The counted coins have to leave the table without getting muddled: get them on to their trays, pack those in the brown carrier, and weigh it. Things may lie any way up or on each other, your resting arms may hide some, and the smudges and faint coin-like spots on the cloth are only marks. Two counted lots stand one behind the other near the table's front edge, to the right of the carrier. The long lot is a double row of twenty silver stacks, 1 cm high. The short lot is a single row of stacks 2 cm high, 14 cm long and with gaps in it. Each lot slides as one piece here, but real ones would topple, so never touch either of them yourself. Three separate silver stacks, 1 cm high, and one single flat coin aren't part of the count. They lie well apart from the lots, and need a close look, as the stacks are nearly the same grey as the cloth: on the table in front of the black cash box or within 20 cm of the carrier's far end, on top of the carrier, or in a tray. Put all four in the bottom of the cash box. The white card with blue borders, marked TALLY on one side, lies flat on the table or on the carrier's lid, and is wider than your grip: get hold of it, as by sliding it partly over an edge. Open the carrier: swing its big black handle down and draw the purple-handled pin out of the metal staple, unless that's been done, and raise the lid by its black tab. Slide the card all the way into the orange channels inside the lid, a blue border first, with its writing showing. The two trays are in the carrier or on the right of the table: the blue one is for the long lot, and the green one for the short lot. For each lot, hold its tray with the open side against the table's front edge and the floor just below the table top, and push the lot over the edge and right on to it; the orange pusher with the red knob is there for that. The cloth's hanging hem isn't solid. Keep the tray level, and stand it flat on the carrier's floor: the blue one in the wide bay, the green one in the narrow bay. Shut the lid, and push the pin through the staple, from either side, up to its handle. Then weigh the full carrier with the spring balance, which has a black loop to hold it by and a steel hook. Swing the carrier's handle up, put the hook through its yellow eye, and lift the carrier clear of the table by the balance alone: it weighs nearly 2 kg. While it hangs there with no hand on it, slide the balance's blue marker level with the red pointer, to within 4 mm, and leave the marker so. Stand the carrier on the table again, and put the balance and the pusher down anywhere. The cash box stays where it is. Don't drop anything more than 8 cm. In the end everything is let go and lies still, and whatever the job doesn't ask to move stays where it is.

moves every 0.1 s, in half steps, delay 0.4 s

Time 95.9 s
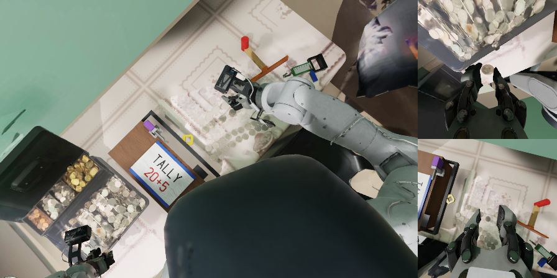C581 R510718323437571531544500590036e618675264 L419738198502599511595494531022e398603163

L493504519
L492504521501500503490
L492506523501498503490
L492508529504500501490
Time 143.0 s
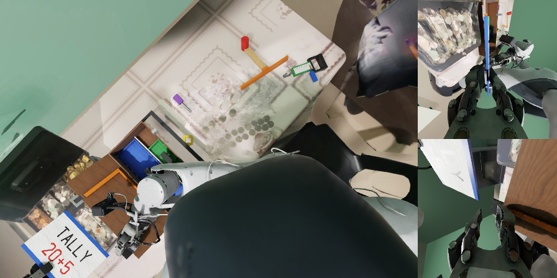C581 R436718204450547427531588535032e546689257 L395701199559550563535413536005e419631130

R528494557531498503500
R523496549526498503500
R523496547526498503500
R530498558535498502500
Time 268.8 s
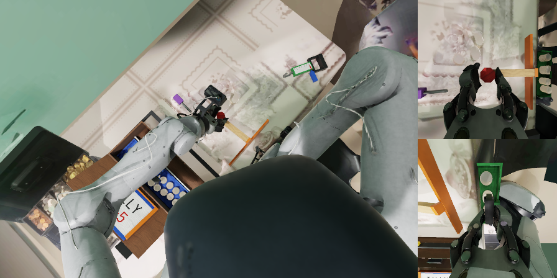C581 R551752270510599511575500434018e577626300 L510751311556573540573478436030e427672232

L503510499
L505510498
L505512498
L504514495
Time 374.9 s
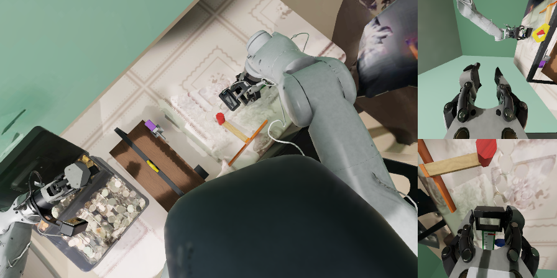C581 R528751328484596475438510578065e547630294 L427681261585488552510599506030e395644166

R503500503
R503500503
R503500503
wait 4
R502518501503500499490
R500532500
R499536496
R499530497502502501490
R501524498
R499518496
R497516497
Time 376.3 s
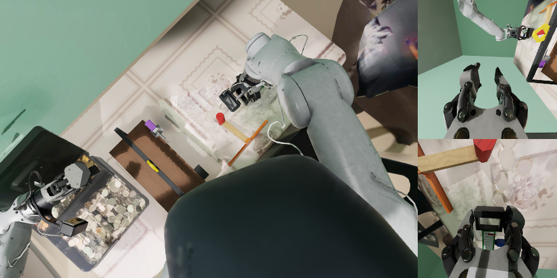C581 R528755329485596477438509578065e547632294 L427681261585488552510599506030e395644166

R496514499
R497514497
R499516497
R499514497
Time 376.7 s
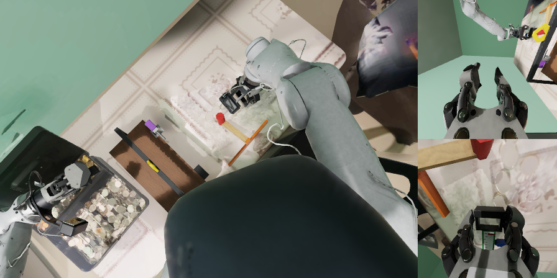C581 R528759329485597478438508578065e548636294 L427681261585488552510599506030e395644166

R499508496500502500520
R499504496500500500520
R497500497497500501517
R494500498
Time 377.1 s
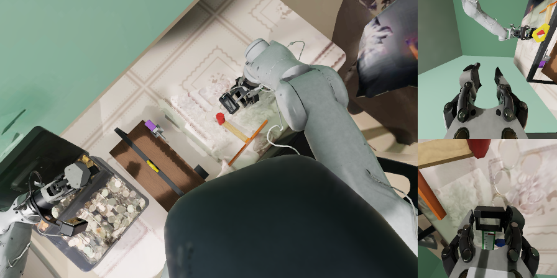C581 R528761329485597479438508578065e548638294 L427681261585488552510599506030e395644166

R499502497
R500504494
R500502494
R499502496
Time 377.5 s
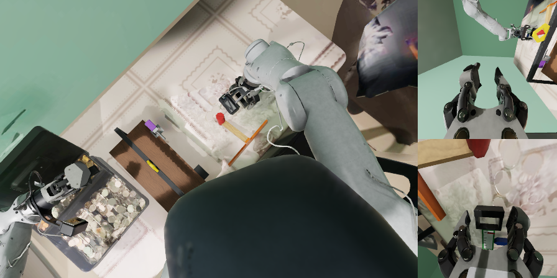C581 R528762329485597478438508578083e548639294 L427681261585488552510599506030e395644166

R499502496
hold
R499502496
hold
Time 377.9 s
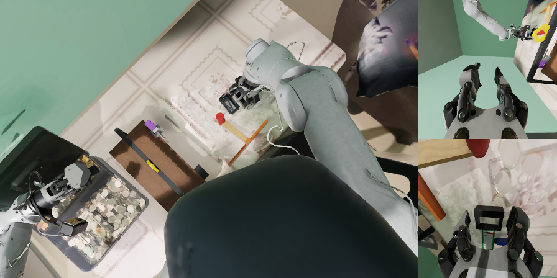C581 R528762329485596478438508578083e548639294 L427681261585488552510599506030e395644166

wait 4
R499464497
R498426499
R495400507
R493398506
R497438503
R497476503
hold
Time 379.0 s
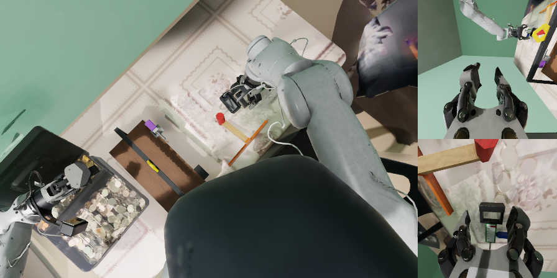C581 R529753328485596477439509579083e547631294 L427681261585488552510599506030e395644166

hold
hold
hold
hold
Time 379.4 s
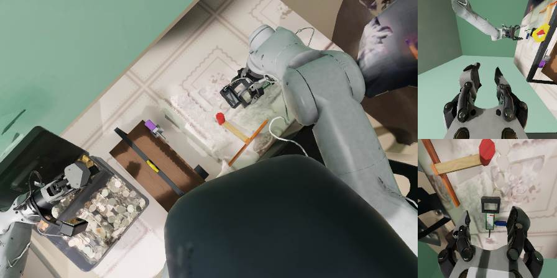C581 R528743329485596478439508579083e547621293 L427681261585488552510599506030e395644166

hold
hold
hold
hold
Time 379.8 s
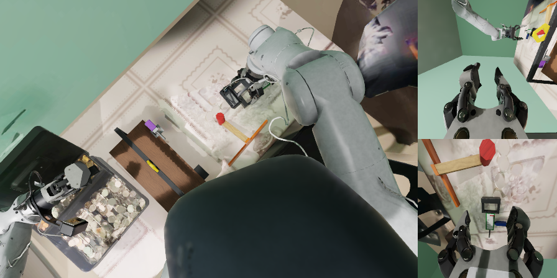C581 R528743329485596478439508578083e546621293 L427681261585488552510599506030e395644166

hold
hold
hold
hold
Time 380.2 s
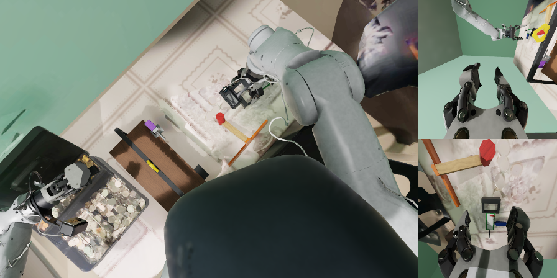C581 R528743329485596478438508578083e546621293 L427681261585488552510599506030e395644166

done
